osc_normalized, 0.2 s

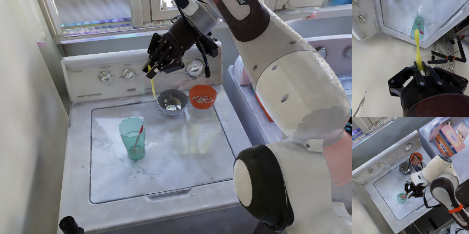R 622 180 355, -16 73 -66, -92 -35 -17, 22. Camera 24 214 804, 67 -12 -73, -18 -98 0

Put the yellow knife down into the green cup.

[-0.041, 0.172, 0.014, 0.110, 0.114, -0.034, 1.00]
